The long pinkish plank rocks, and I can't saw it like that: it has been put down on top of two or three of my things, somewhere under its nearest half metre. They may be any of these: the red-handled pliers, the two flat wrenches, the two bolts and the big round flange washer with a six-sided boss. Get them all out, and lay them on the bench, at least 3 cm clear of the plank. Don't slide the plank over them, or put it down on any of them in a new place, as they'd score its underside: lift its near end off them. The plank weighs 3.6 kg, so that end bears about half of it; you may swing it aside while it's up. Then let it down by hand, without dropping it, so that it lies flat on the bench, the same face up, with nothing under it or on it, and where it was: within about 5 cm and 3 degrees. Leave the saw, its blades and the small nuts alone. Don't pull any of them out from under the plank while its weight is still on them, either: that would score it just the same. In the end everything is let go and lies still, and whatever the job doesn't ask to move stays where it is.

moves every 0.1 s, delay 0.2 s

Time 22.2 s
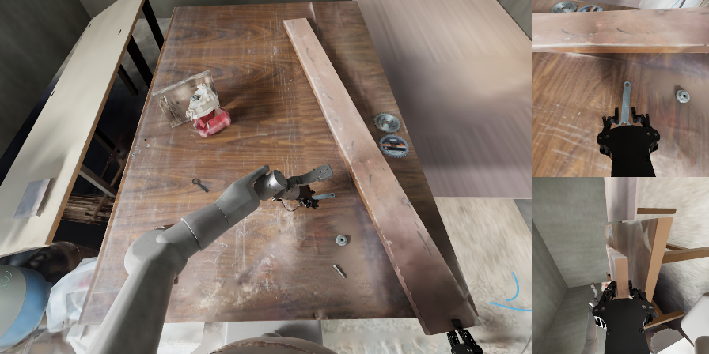C561 R626699246495520598501598480028e592619155 L538708345562576520531500405029e441637280

L439511496e458496487
L474505496e482498493
L495502497
L501501498
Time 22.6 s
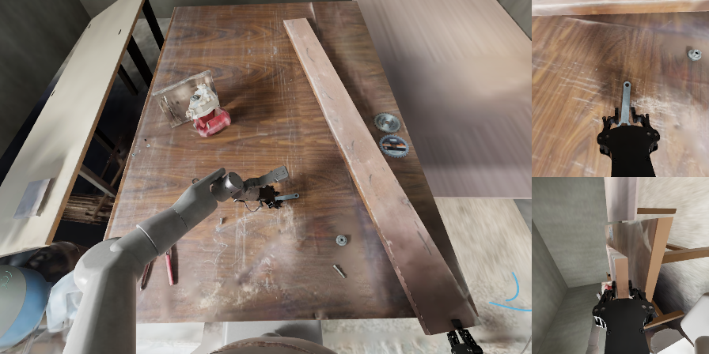C561 R626699246495520598501598480028e592619155 L509713347561576521532500405029e421636276

hold
hold
hold
L500500499500500500535
L500499499500500500535
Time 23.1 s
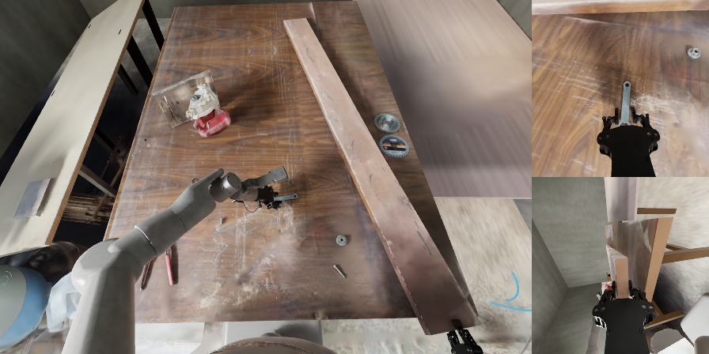C561 R626699246495520598501598480028e592619155 L509714346561576521532500405029e420636276

L498493499500500501531
L496488500500499501513
L496484501
L496485500
